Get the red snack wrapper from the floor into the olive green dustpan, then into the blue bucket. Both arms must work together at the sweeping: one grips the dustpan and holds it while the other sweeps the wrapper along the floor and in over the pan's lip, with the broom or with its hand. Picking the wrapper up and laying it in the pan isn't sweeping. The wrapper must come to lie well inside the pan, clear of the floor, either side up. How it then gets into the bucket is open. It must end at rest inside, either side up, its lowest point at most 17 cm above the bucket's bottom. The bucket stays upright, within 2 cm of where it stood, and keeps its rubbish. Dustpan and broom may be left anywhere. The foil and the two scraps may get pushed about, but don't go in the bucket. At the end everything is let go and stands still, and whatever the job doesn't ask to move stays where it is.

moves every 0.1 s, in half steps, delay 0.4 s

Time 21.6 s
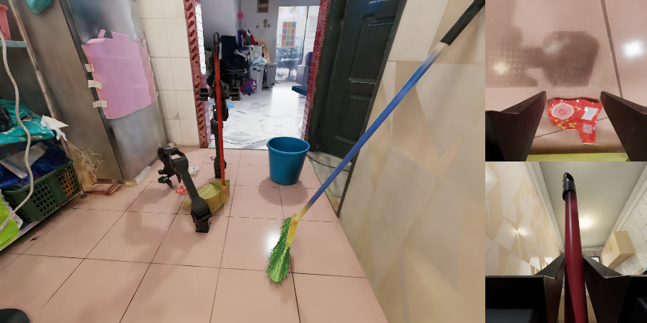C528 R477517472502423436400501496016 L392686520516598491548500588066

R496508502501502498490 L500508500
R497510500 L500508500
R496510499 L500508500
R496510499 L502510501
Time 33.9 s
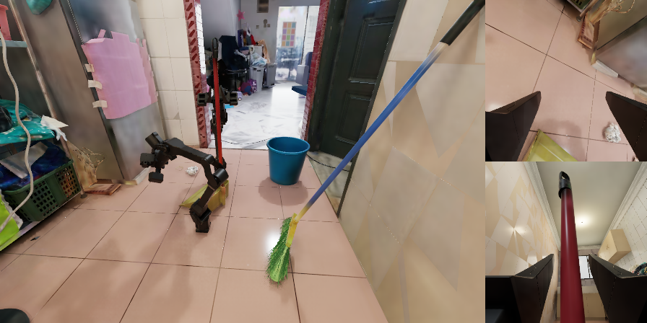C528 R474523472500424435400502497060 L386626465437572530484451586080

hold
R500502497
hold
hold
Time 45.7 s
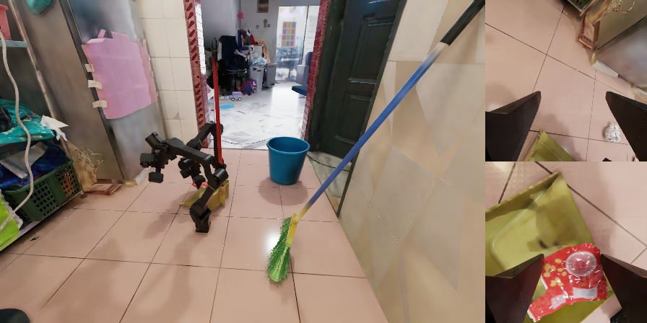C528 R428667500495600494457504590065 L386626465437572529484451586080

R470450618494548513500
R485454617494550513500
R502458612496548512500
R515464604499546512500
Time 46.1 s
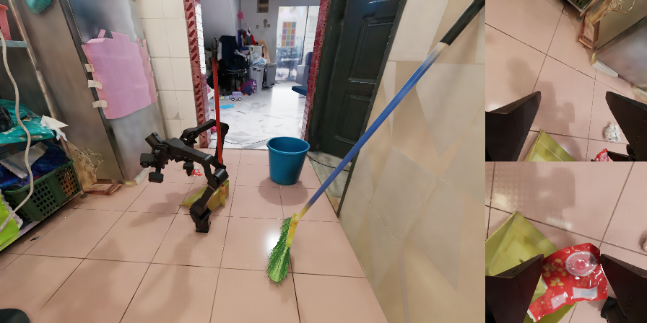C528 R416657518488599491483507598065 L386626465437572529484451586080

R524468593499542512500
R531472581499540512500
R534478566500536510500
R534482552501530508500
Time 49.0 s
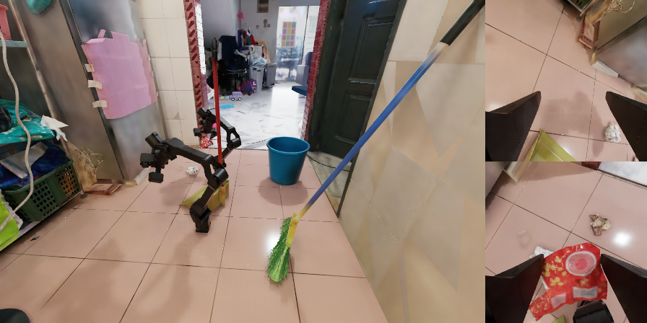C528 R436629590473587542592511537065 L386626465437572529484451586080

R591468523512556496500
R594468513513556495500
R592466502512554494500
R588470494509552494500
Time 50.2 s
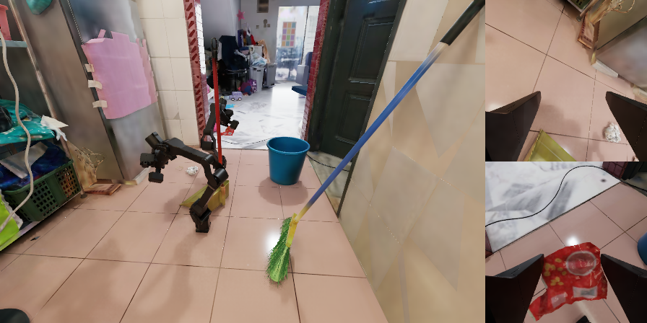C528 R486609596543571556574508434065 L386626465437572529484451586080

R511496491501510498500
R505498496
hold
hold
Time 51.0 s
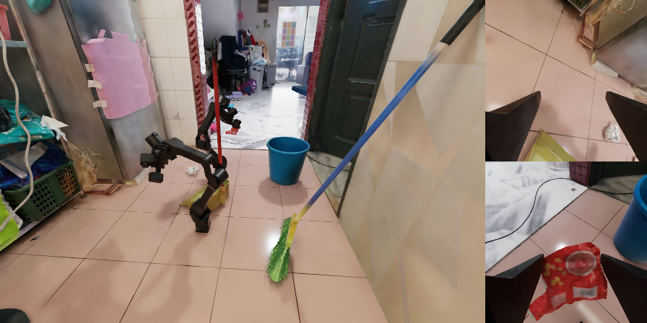C528 R493606591555568549561507421065 L386626465437572529484451586080

R550484509500520493500
R579476510500528490500
R605472504501536488500
R629470491499544487500
R647474472498550486500
R659476449495552487500
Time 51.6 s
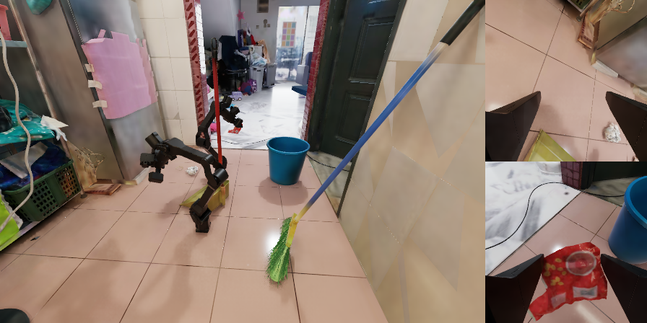C528 R502603593563566541552504414065 L386626465437572529484451586080

R661480423493552485500
R656486402492552487500
R645494382491552489500
R626498371493548490500
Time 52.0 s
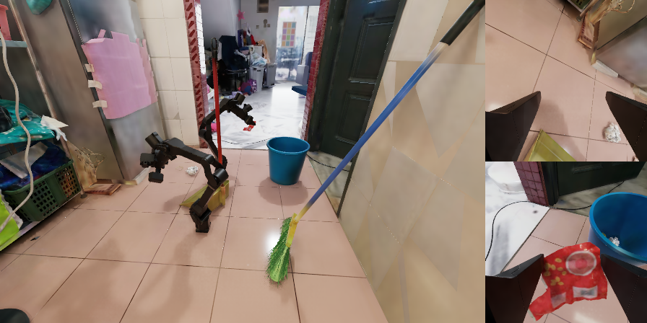C528 R527600590576562520526500403065 L386626465437572529484451586080

R602504371491542491500
R576504382493536493500
R553504408495526494500
R531502443497516498500
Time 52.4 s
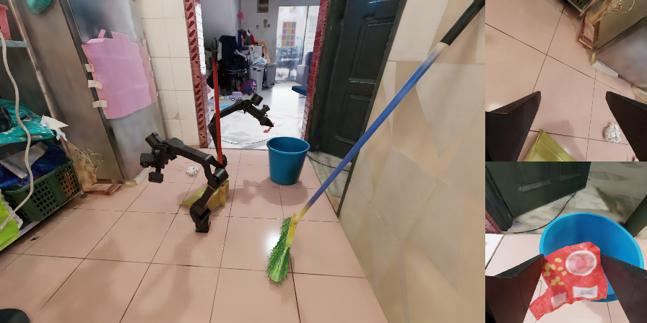C528 R558598569582555488489494401065 L386626465437572529484451586080

R512502476498506499500
hold
hold
hold
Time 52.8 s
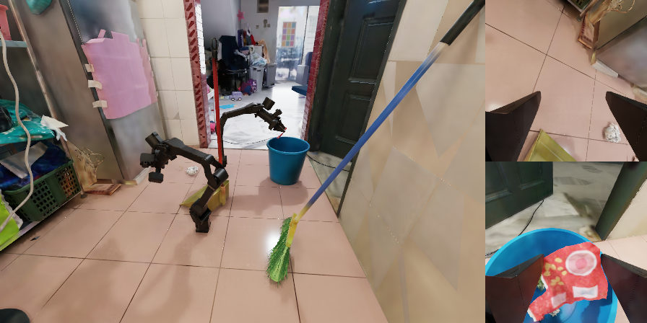C528 R572599548580551467467490406065 L386626465437572529484451586080

hold
hold
hold
hold
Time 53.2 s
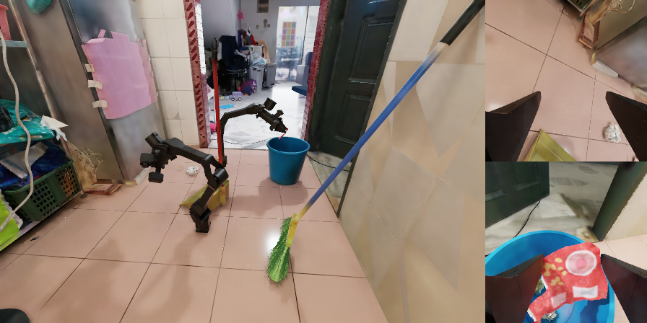C528 R573599546579550465466490407065 L386626465437572529484451586080

hold
R514532500499500509500
R544612504499500529500
R563704505497500552500
R555760505496500564500
R529746501497500559500
R507668500497500539500
R500570500498500516500
R502512501
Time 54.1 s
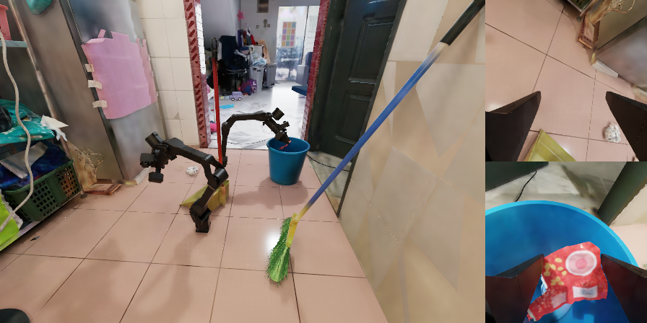C528 R582634547561571464471478407065 L386626465437572529484451586080

hold
hold
hold
R500498500500500500521
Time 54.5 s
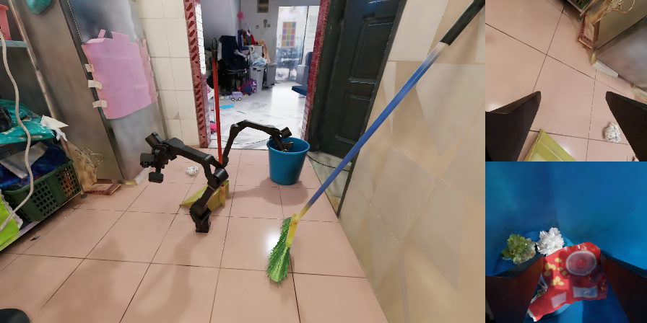C528 R583655547548580464475473407065 L386626465437572529484451586080

R500498500500500500521
R500500500500500500513
hold
hold
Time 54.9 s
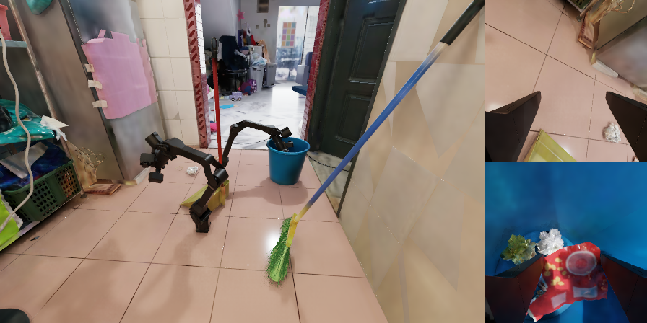C528 R583655547548580464475473407069 L386626465437572529484451586080

hold
hold
hold
hold
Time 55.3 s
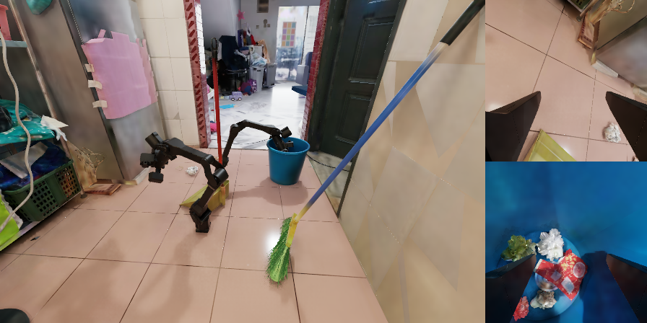C528 R583655547548580464475473407085 L386626465437572529484451586080

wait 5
R502468501500500493500
R500386500503500472500
R486290500503500451500
R458238497504500436500
R436258494503500441500
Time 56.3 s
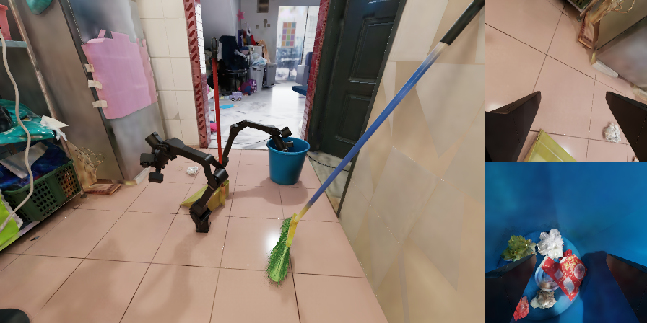C528 R583653547549579464475473407085 L386626465437572529484451586080

R442338495503500458500
R471432499500500483500
R496490499
hold
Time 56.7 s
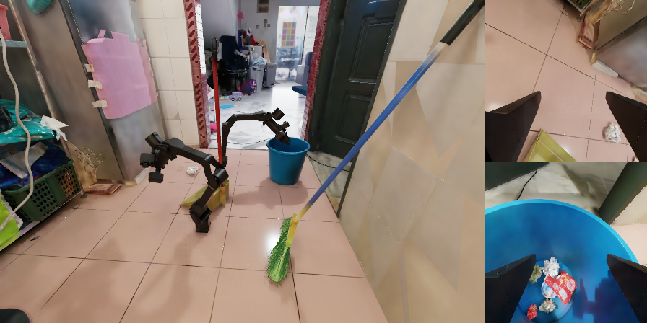C528 R578614547572560465468485407085 L386626465437572529484451586080

hold
hold
hold
hold
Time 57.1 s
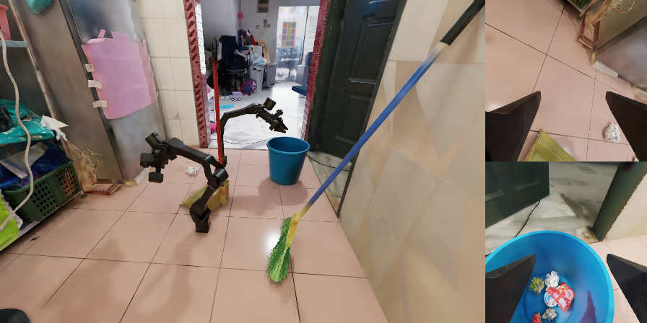C528 R573599546579550465466490407085 L386626465437572529484451586080

hold
hold
hold
hold
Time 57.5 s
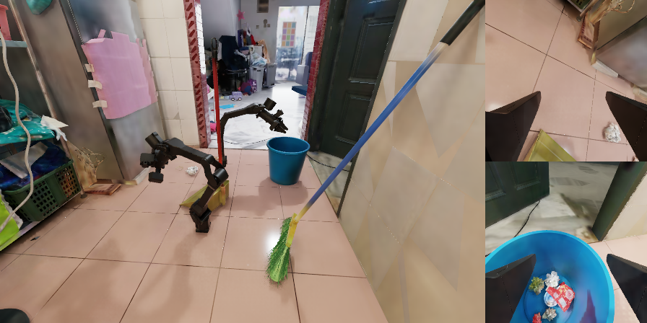C528 R573599546579550465466490407085 L386626465437572529484451586080

hold
hold
hold
hold
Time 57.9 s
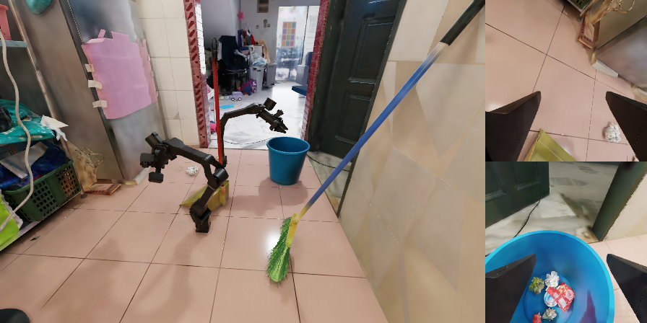C528 R573599546579550465466490407085 L386626465437572529484451586080

hold
hold
hold
hold
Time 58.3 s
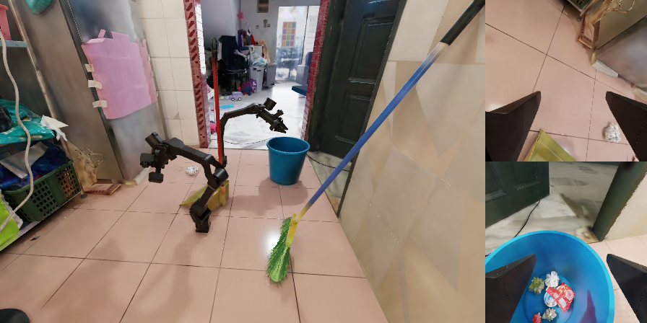C528 R573599546579550465466490407085 L386626465437572529484451586080

done
